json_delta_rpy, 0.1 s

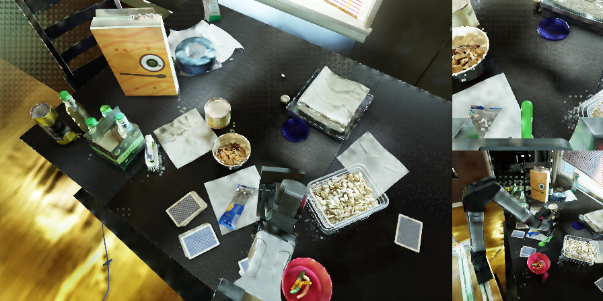R 430 -27 58, 73 15 -66, 21 -98 1, 39. Camera 148 1 805, 46 17 -87, 31 -95 -1

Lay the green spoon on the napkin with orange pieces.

{"arm": {"position": {"x": 4.0, "y": 0.8, "z": -3.3}, "rotation": {"roll": 0.1, "pitch": 0.0, "yaw": 0.1}, "grip": 0.53}}
